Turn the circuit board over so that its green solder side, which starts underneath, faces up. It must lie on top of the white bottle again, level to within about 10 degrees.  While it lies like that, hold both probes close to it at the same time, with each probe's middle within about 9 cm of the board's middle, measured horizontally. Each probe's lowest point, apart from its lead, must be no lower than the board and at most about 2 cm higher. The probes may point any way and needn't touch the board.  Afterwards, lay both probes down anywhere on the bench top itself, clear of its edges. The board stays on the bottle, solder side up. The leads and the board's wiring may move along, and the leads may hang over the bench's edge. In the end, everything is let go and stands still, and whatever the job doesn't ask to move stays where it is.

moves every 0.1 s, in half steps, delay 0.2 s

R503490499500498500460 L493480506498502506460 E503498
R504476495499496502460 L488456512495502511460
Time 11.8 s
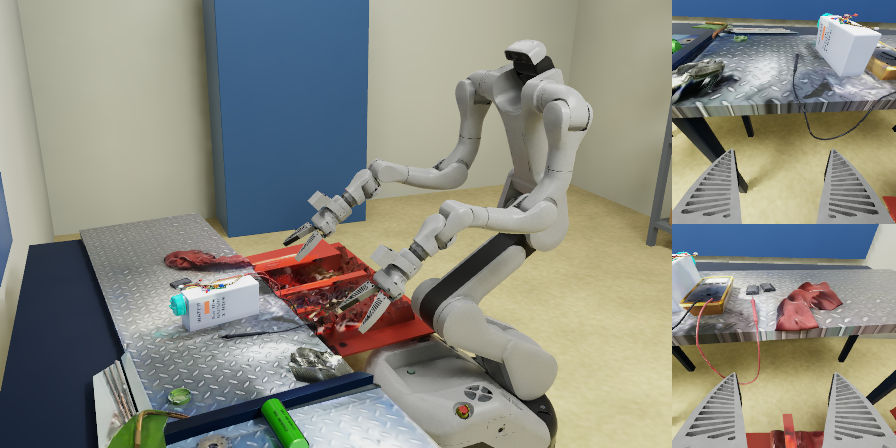C520 R457709756426562473463498593119e600655800 L505715648429565472461498592118e645655694 E500533

R510456491498492504460 L478426526491506520469
R515446489497488503472 L471406533488506528495
R524444484497486503479 L458410548487506531500
R529446484496486505500 L451422560487506531500
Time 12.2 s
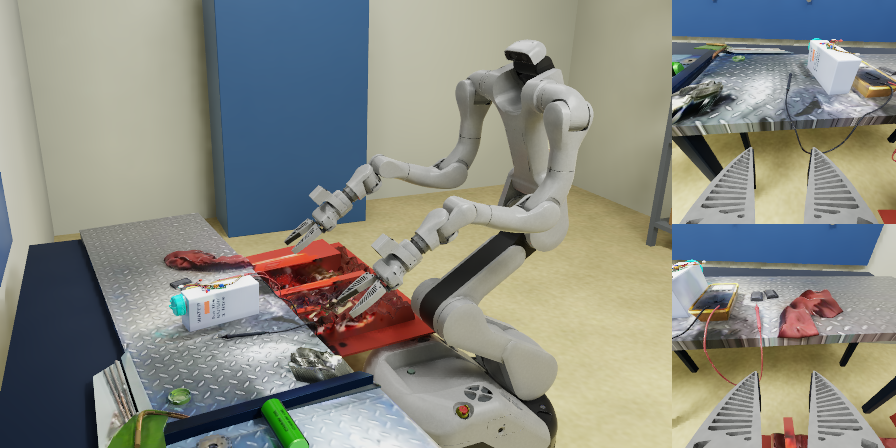C520 R458701755426560468459498591050e601656802 L501701653421553471464498593070e648656697 E500533

R539456475496484505500 L442440571488508530500
R544464473496482505500 L436454575488506528500
R550470469495482502500 L431462577488506528500
R553472468495484502500 L428462578490506528500
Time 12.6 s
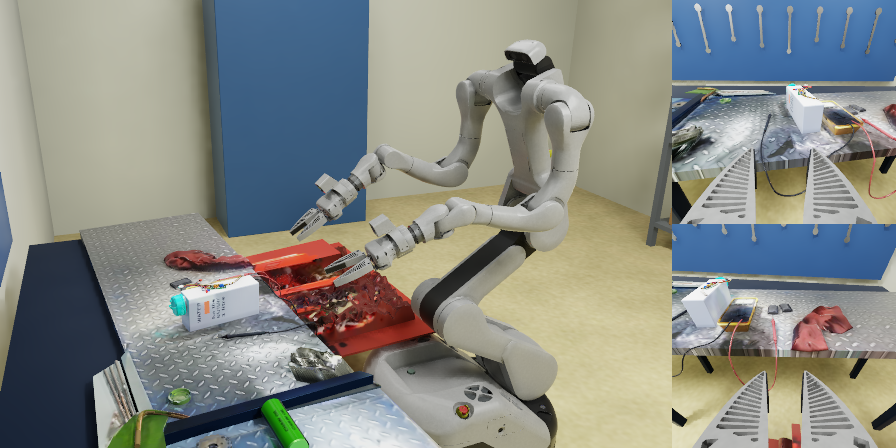C520 R463692752427556460451499587045e602657807 L491688664411535471469499595070e651657701 E500533

R541482474497488503500 L446470556493504521500
R529490482497492501500 L463478537496502516500
R515496489 L480488516497500507500
R509498493 L492496508
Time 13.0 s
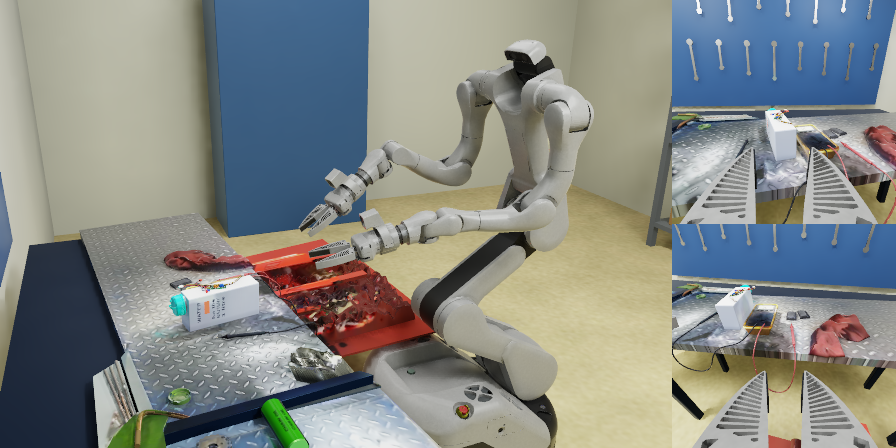C520 R471687747430554453444500583045e606658812 L479682678405518473472499596070e646657704 E500533

R507502494 Le498498490
R505502493 Le500500489
R504502495 L499498497
R504502495
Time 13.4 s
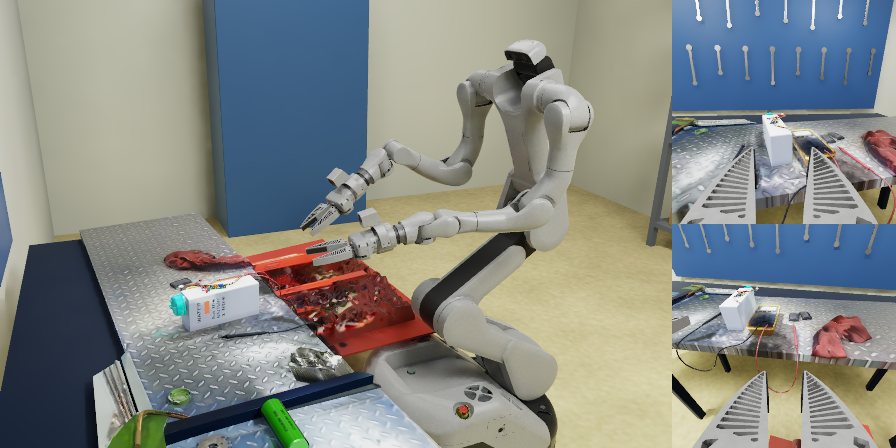C520 R472686746430553452443500582045e607658812 L478681679405516473472500596070e644657704 E500533

R503502497
hold
B505500500
B510500500
B515500500
B519500500
B521500500
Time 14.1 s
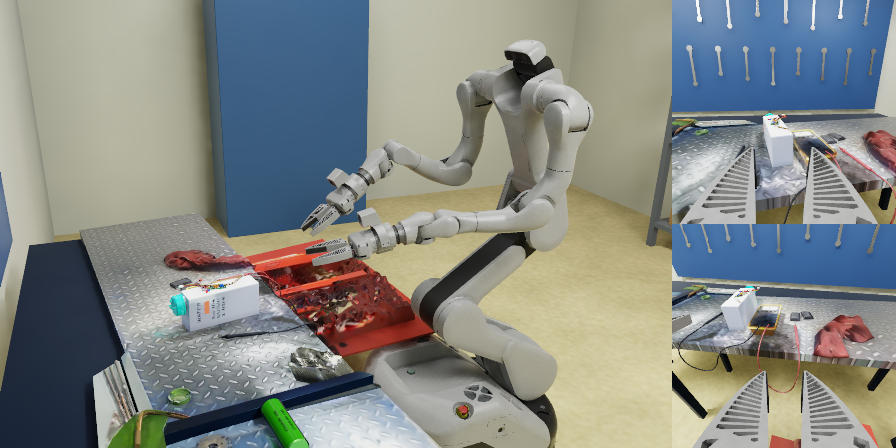C520 R472686745431553451443500582045e606658812 L477680679405516473472500596070e643657702 E500533

B522500500
B522500500
B522500500
B522500500
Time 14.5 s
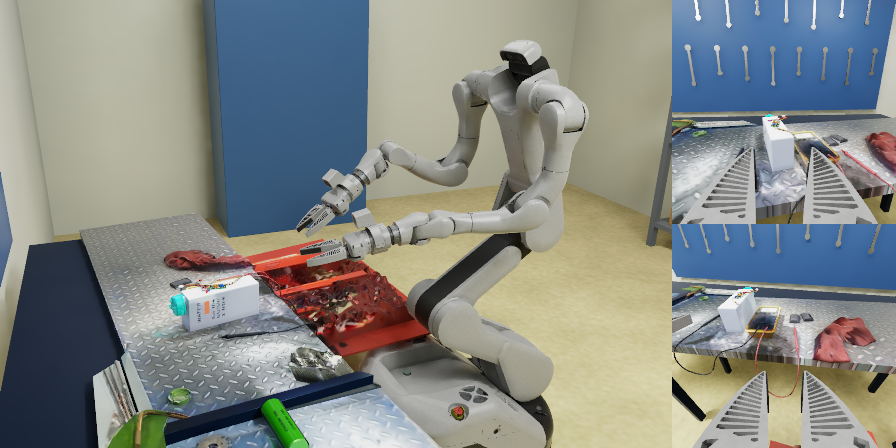C520 R467686744431553451443500582045e602658810 L472680677405516473472500596070e639657701 E500533

B522500500
B522500500
B522500500
B522500500
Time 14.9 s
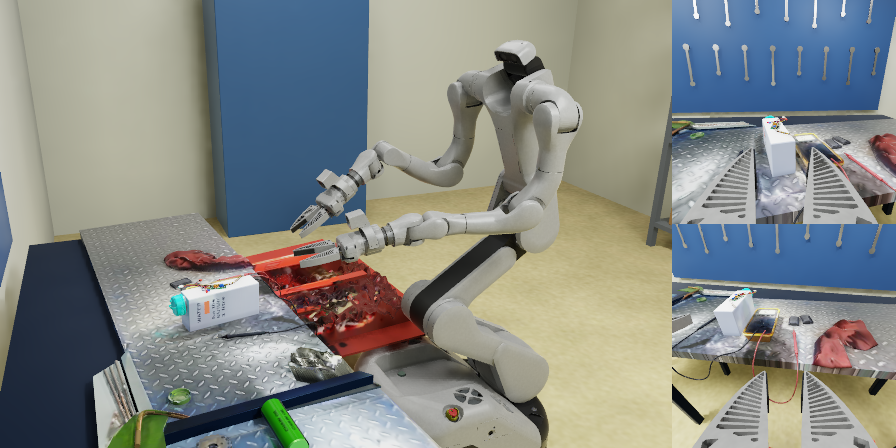C520 R463686742431553451443500582045e598658808 L468680675405516473472500596070e635657699 E500533

B522500501
B522500500
B522500500
B522500500
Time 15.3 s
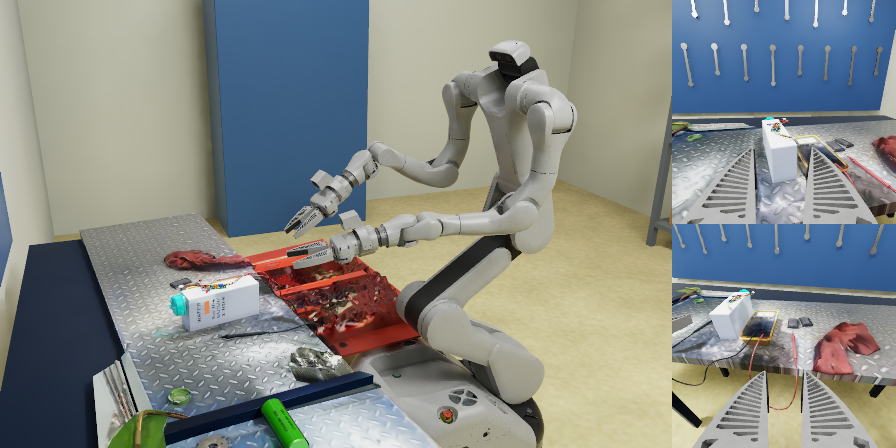C520 R458686740431553451443500582045e593658806 L463680673405516473472500596070e630657697 E500533

B522500500
B522500500
B522500500
B522500500
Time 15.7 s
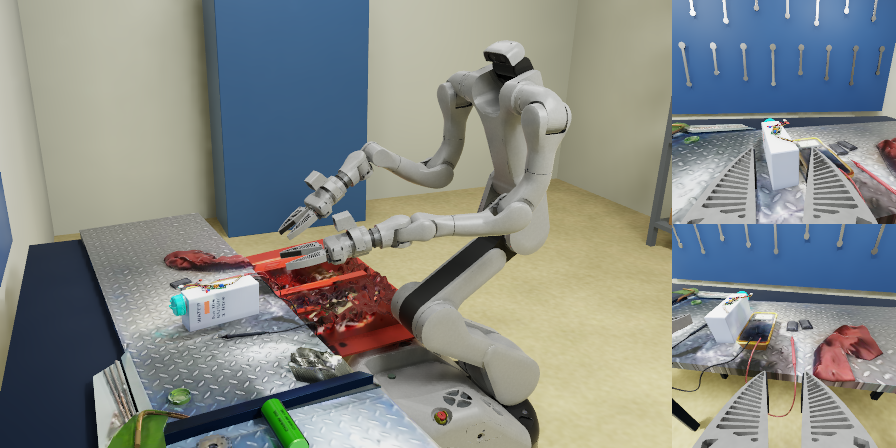C520 R454686738431553451443500582045e589658805 L459680671405516473472500596070e626657695 E500533

B522500500
B522500500
B522500500
B522500500
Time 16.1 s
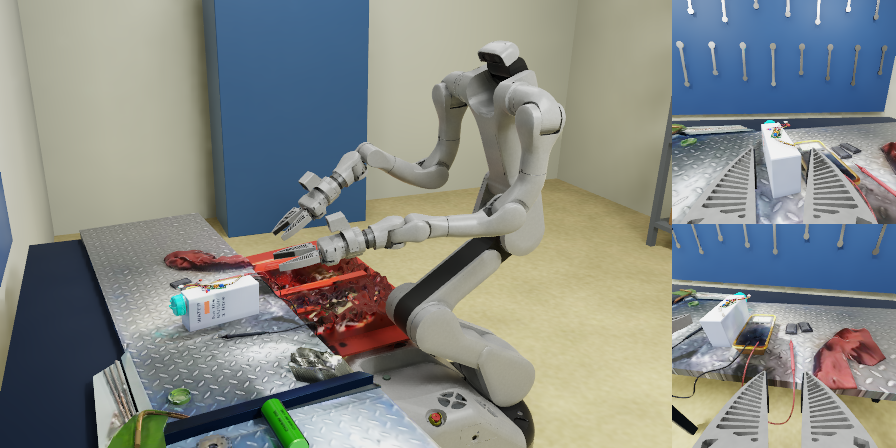C520 R449686736431553451443500582045e583658802 L454680669405516473472500596070e620657693 E500533

B522500500
B522500500
B522500500
B522500500
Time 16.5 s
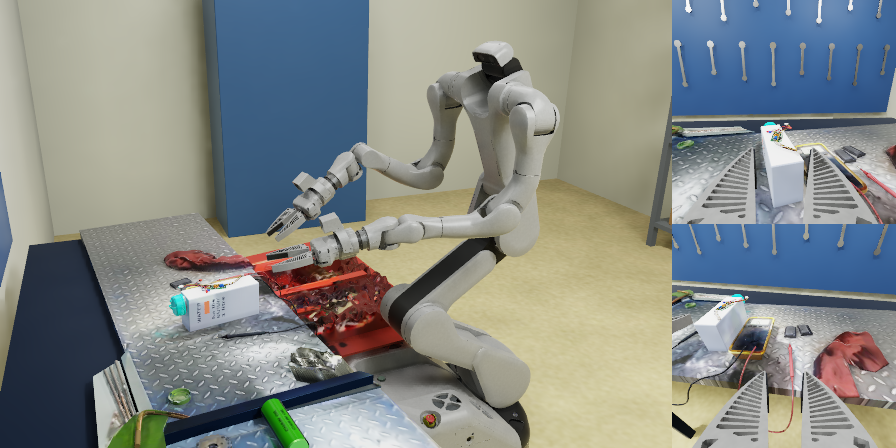C520 R445686734431553451443500582045e579658801 L449680667405516473472500596070e616657691 E500533

B522500500
B522500500
B522500500
B522500500
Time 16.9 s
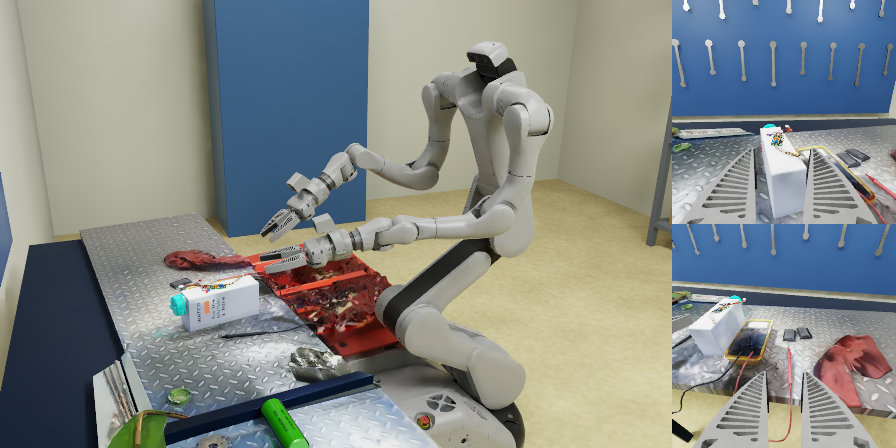C520 R440686732431553451443500582045e574658799 L445680665405516473472500596070e611657689 E500533

B522500500
B522500500
B522499500
B522499500
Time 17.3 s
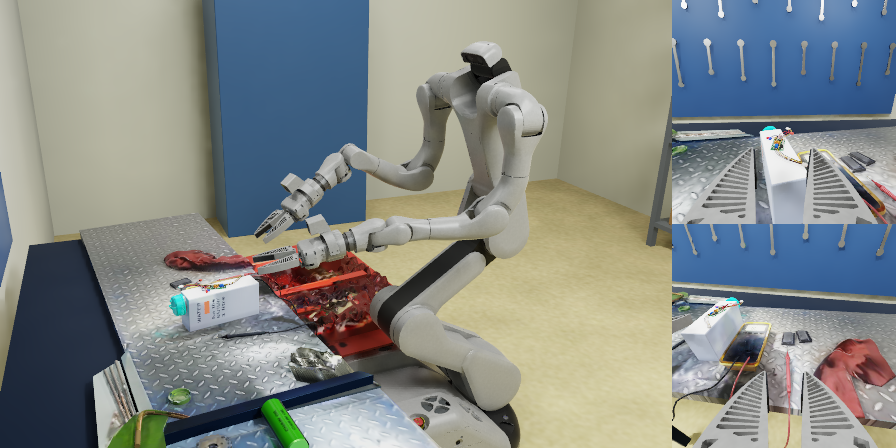C520 R435686730431553451442500582045e570658797 L440680664405516473472500596070e607657687 E500533

B522499500
B522499500
B522499500
B522499500
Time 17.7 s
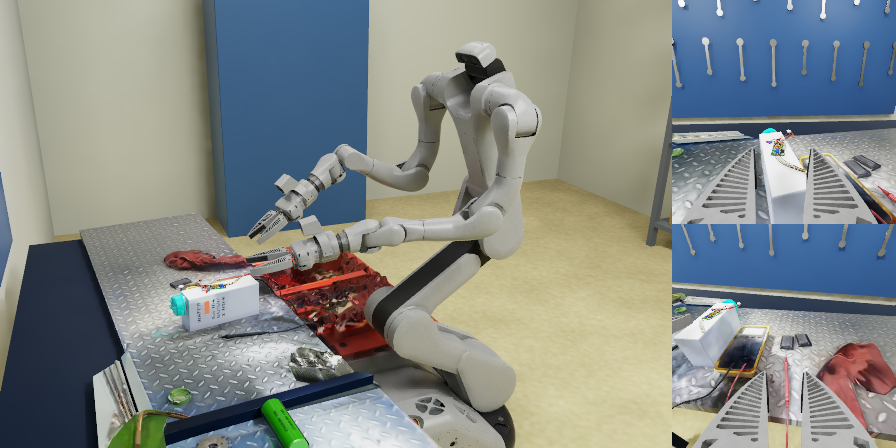C520 R431686728431553451442500582045e565658795 L435680662405516473472500596070e602657685 E500533

B522499500
B522499500
B522499500
B522499500
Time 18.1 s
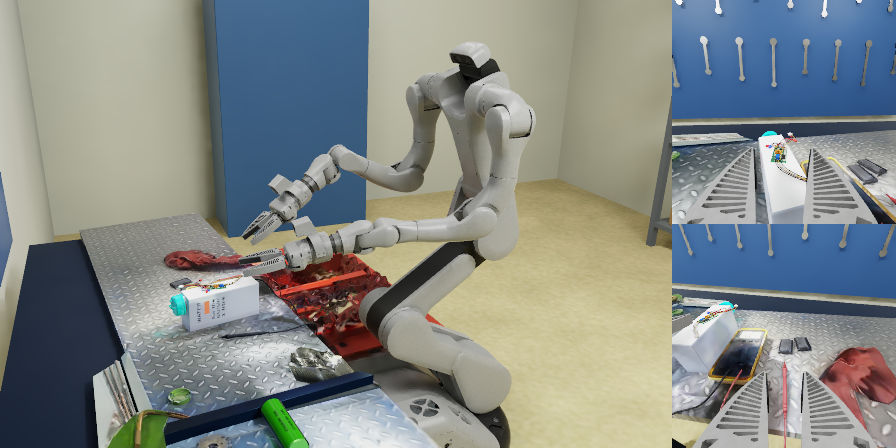C520 R426686726431553451442500582045e560658793 L431680660405516473472500596070e598657683 E500533

B517499500
B512499500
B508499500
hold
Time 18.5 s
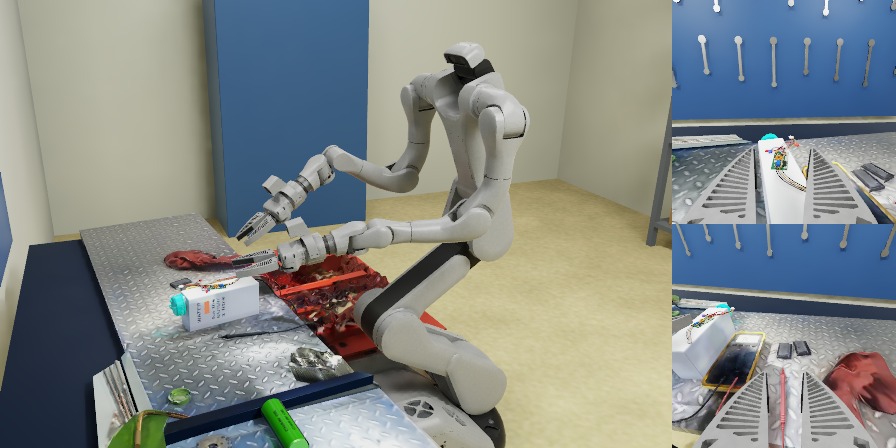C520 R422686725431553451442500582045e557658791 L427680658405516473472500596070e594657682 E500533

hold
hold
hold
hold
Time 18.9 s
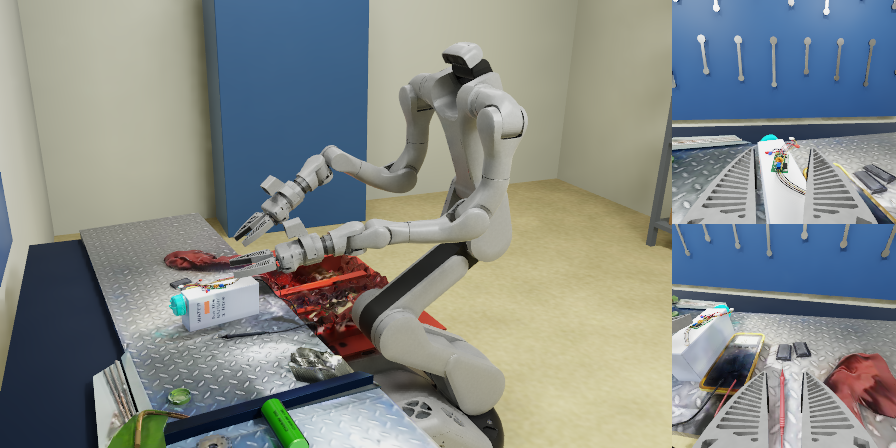C520 R421686724431553451442500582045e556658791 L426680658405516473472500596070e592656681 E500533

L489506495498502504472
L480512491498502506472
L467520486498504510488
L456524481496504516500
L460526481496502514500
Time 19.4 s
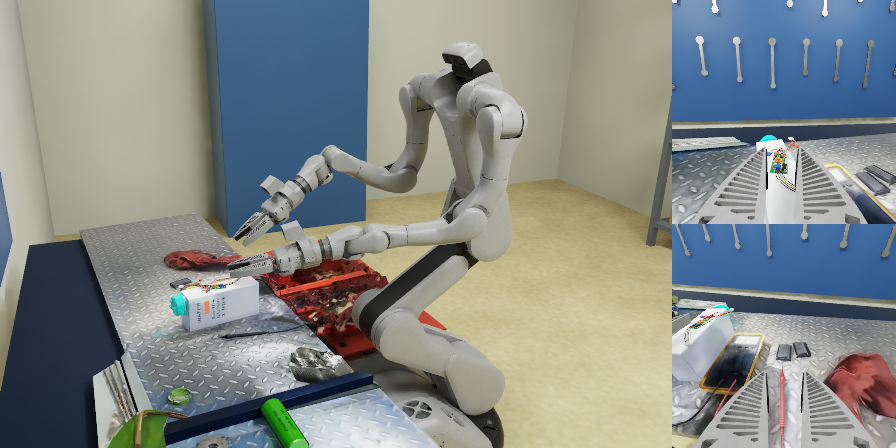C520 R421686724431553451442500582045e556658791 L423682657404513474473500596039e589656680 E500533

L466520483498502510500
L478516491
L487514495
L494510500
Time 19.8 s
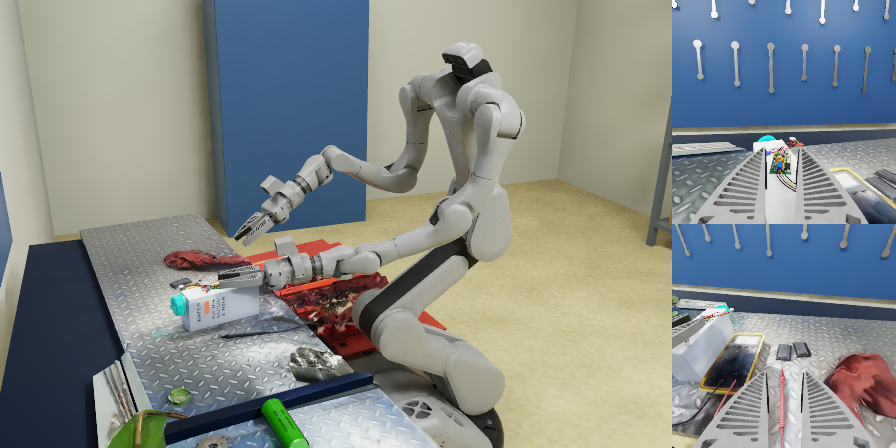C520 R421686724431553451442500582045e556658791 L417688654403505475475500597040e579652675 E500533

L496506498
hold
hold
L501502498500500500496
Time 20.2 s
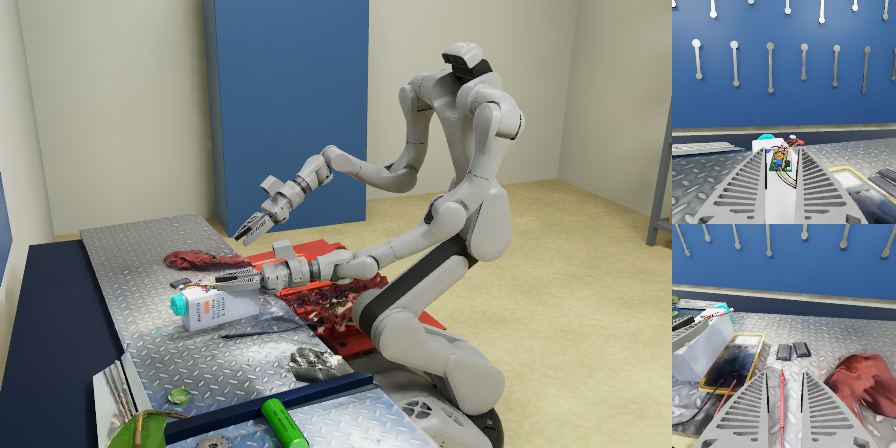C520 R421686724431553451442500582045e556658791 L416690654403504475475500597041e575650674 E500533

hold
L501504498500500500460
L501504498500500500462
L500504500500500500470
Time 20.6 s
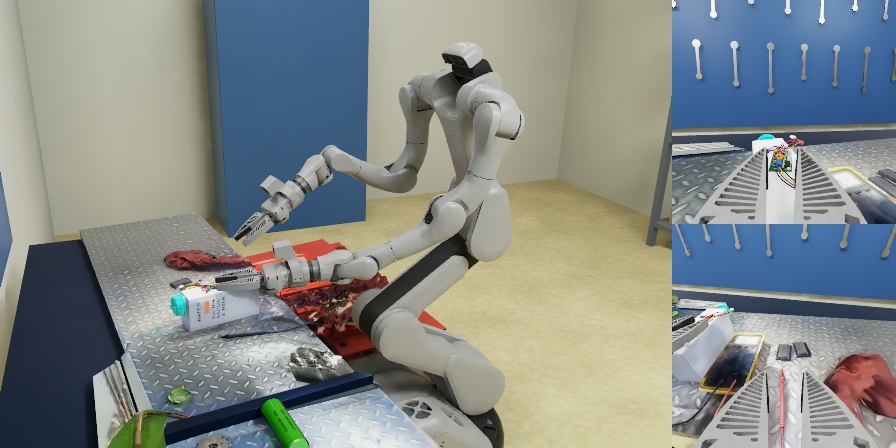C520 R421686724431553451442500582045e556658791 L416690654403504475475500597030e574650674 E500533

L500504500500500500470
L500504500501500498470
hold
Le499498491
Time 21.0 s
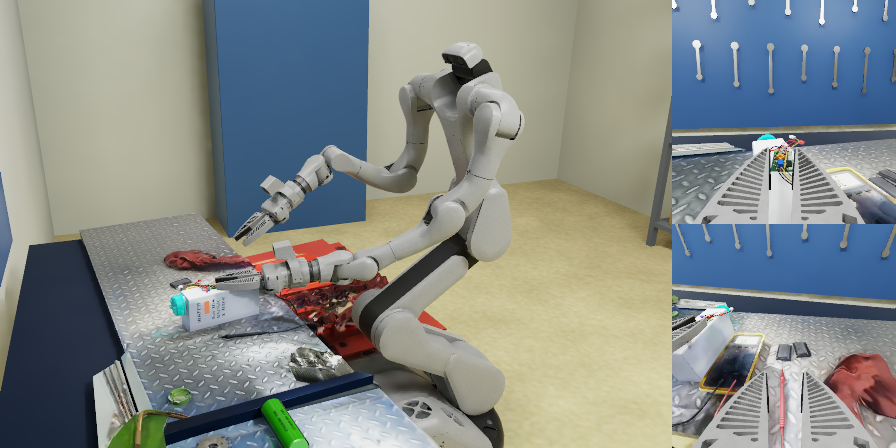C520 R421686724431553451442500582045e556658791 L415690654403504475475500597030e574649673 E500533

Le498498490
hold
hold
hold
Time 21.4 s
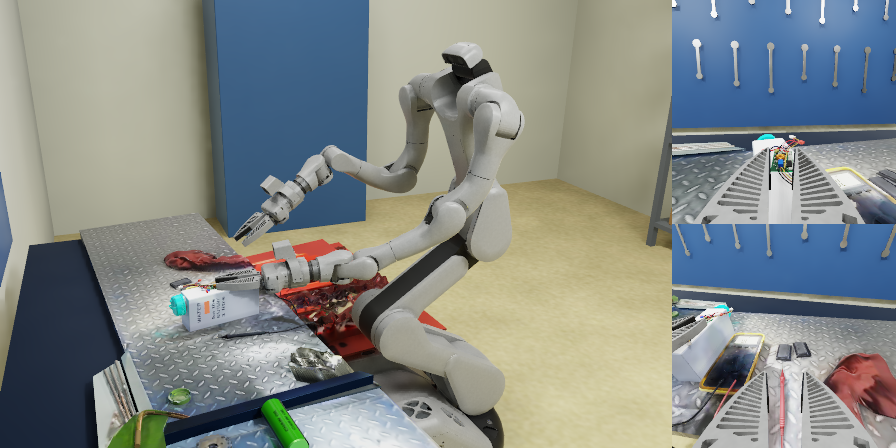C520 R421686724431553451442500582045e556658791 L416690654403504475475500597030e574649673 E500533

hold
L499488502
L500474500
L502454501526498505490
L502444501554496510490
L501450507577496517490
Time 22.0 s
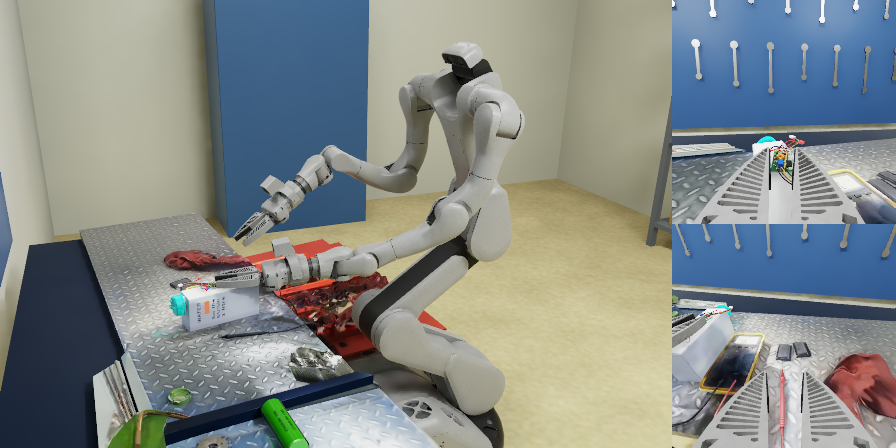C520 R421686724431553451442500582045e556658791 L416686653403506475475494597030e578651675 E500533

L502462510590494523490
L502472510594492524490
L500476511593492526490e505504535
L500480511595492527490e503502525
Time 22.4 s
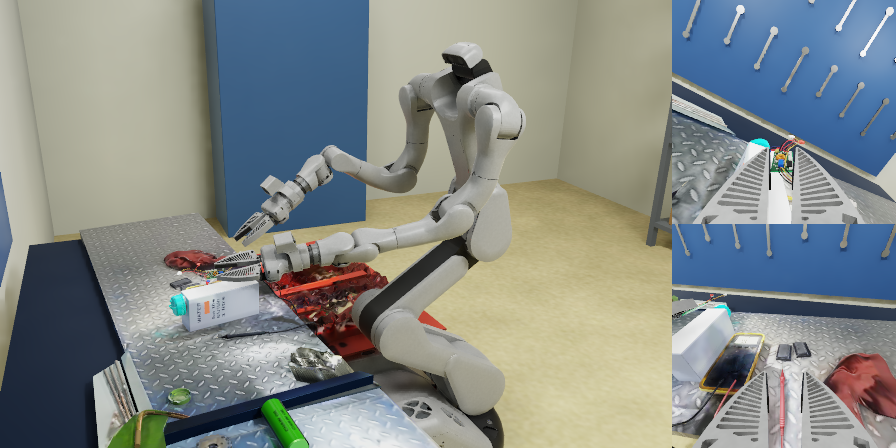C520 R421686724431553451442500582045e556658791 L416680652404509475474444579030e582654682 E500533

L501486503593492526490
L502488501593492526490
L500488506592494528490
L497490507592494528490e495498522
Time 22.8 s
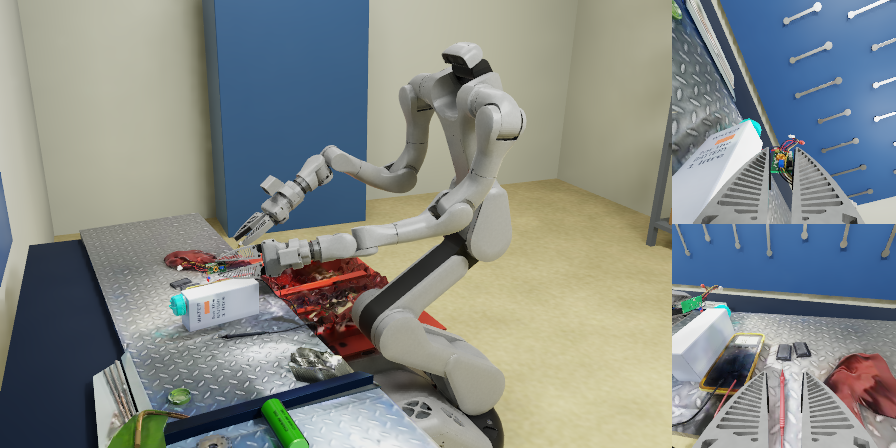C520 R421686724431553451442500582045e556658791 L417678653404509475487402515030e583654689 E500533

L497492507594494529490e494496515
L499500502591494525490
L499502502593494526490
L494502508592496528490
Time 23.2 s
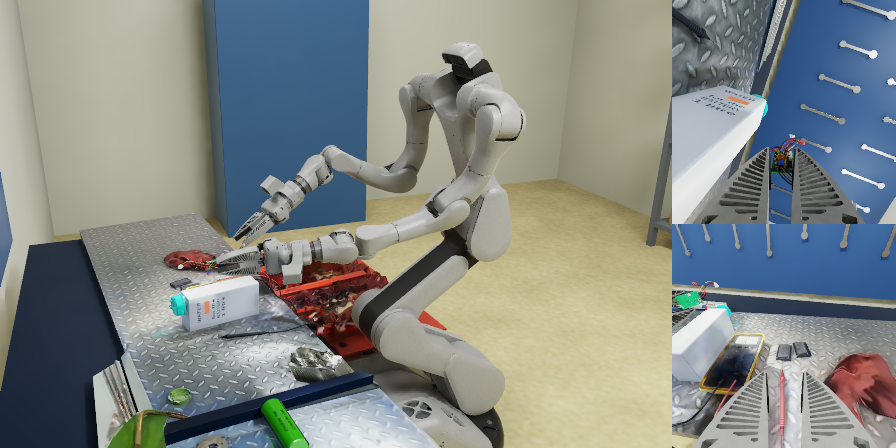C520 R421686724431553451442500582045e556658791 L418677653403506475507414450030e582654694 E500533

L497512503593496526490
L497522501593496526490
L497528501591496525490
L497536503562498517490
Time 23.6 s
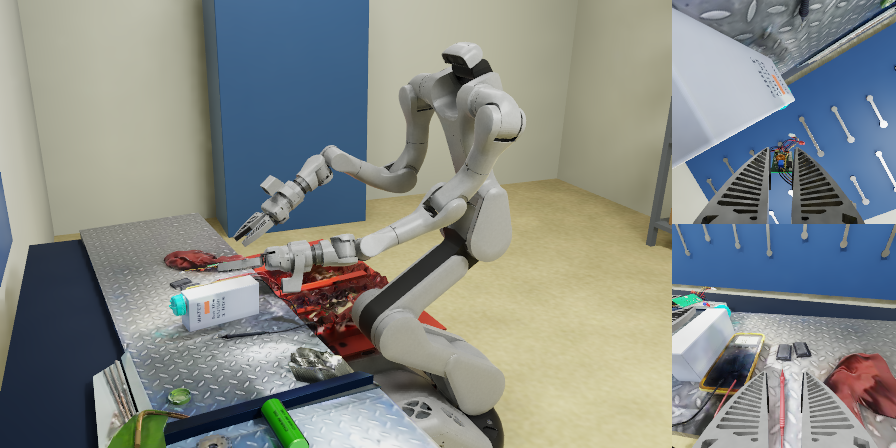C520 R421686724431553451442500582045e556658791 L418679653403504475522467408030e580653695 E500533

L497538503535500510490
L495532502515502506490e487498449
L495524502e489498443
L499522491
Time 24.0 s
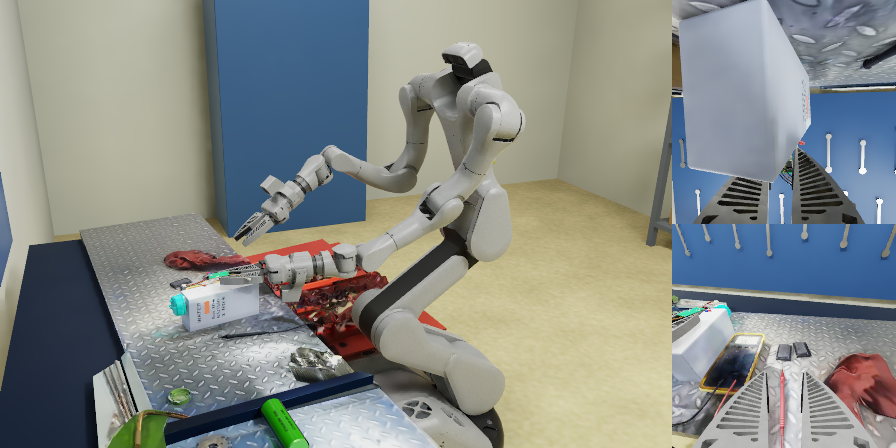C520 R421686724431553451442500582045e556658791 L417686655403502476524501403030e578652692 E500533

L499512491
L496502498
hold
L496498498500500500514
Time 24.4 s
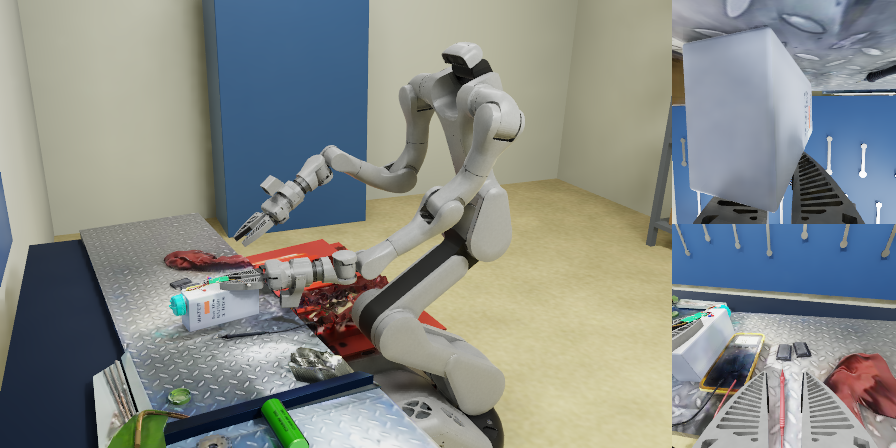C520 R421686724431553451442500582045e556658791 L418689654403502476524500403030e576652686 E500533

L496498498500500500513
L496498498500500500513e497498486
Le499500487
L502508494
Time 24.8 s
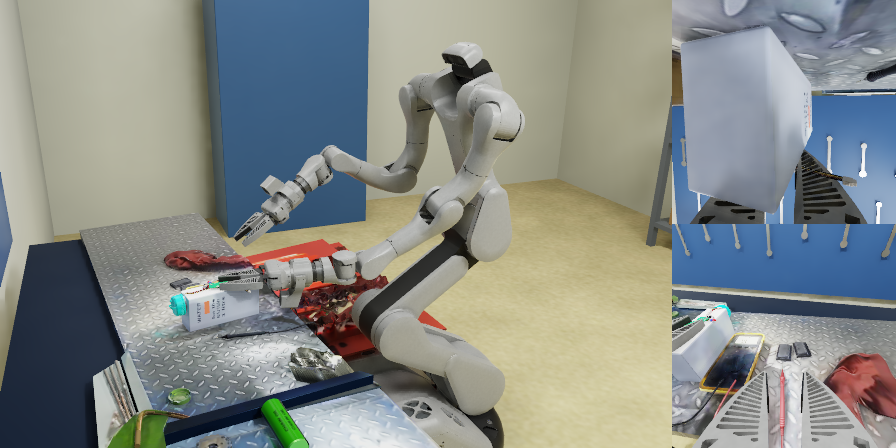C520 R421686724431553451442500582045e556658791 L417688654403501476524500403041e576652685 E500533

L503506499
L500504504
hold
hold
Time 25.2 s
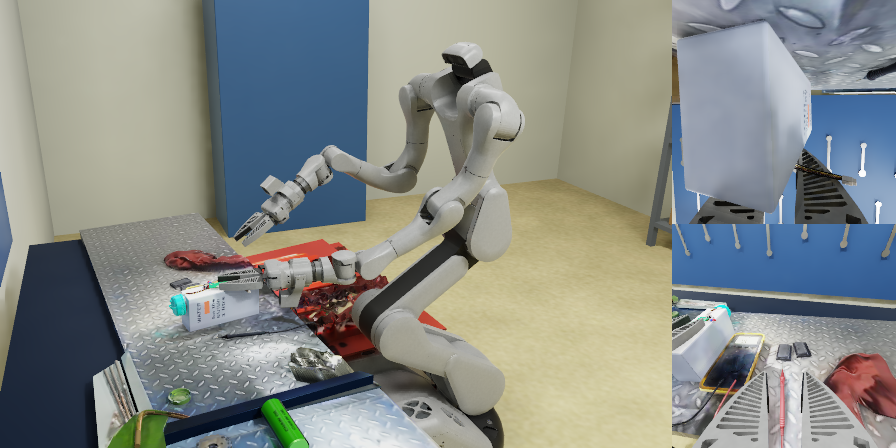C520 R421686724431553451442500582045e556658791 L418689653403502476524500403041e576652684 E500533

hold
hold
hold
R500504500 L516486503501500498500
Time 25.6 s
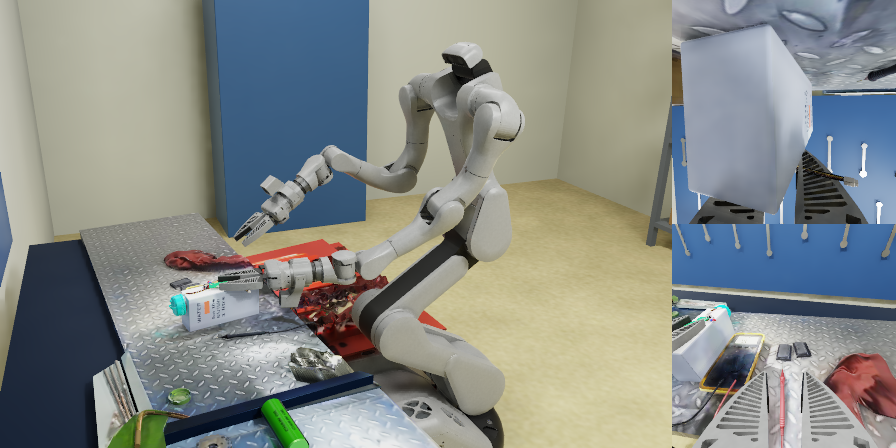C520 R421686724431553451442500582045e556658791 L417689654403502476524500403041e578652685 E500533

R499508497 L534474508502500496500
R499514497 L556466506475500483500
R499518497 L569466501447502467500
R497520497 L565480475422506459500e584518470
